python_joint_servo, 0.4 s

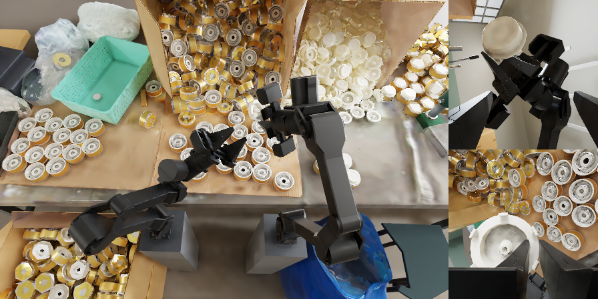R joints 14 63 83 -67 -20 78, 243 -88 327, 53 49 -69, -61 -35 -71, 7. L joints -41 58 12 78 20 -104, 179 -23 336, 38 -78 50, -19 47 86, 78. Camera -196 4 940, 48 1 -88, 4 -100 1
right.servo_j([0.246, 1.102, 1.446, -1.174, -0.347, 1.361])
right.gripper.move(0.007)
left.servo_j([-0.719, 1.015, 0.213, 1.370, 0.342, -1.810])
left.gripper.move(0.078)

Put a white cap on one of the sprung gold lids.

right.servo_j([0.359, 0.999, 1.532, -1.352, -0.371, 1.898])
right.gripper.move(0.002)
